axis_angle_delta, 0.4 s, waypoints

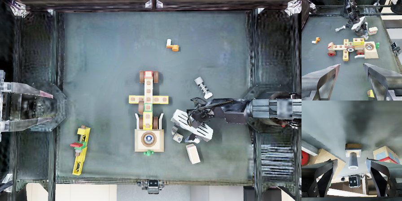R -109 -107 50, -50 30 -81, -50 -86 0, 51. L -1 258 315, -2 -80 -60, -100 2 0, 43. Camera -1 1 700, 4 2 -100, 1 -100 -2

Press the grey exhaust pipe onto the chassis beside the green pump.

right position: -0.6 0.1 -2.1; rotation: -0.69 -0.09 0.72 0.5; gripper: 5.1
left position: 0.1 -0.6 -0.8; rotation: 1.00 -0.09 -0.02 1.9; gripper: 4.3
